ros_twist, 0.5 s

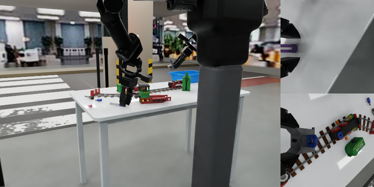R 462 -84 194, 32 56 -77, 89 -46 4, 48. L 292 372 20, 16 11 -98, -50 87 1, 37. Camera -729 828 344, 86 -46 -23, -47 -88 0

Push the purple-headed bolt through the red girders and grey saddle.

right_twist: {linear: {x: 0.000, y: 0.000, z: 0.000}, angular: {x: 0.00, y: 0.00, z: 0.00}}
right_gripper: {position: 0.003}
left_twist: {linear: {x: 0.001, y: 0.000, z: -0.001}, angular: {x: 0.00, y: 0.00, z: 0.00}}
left_gripper: {position: 0.031}
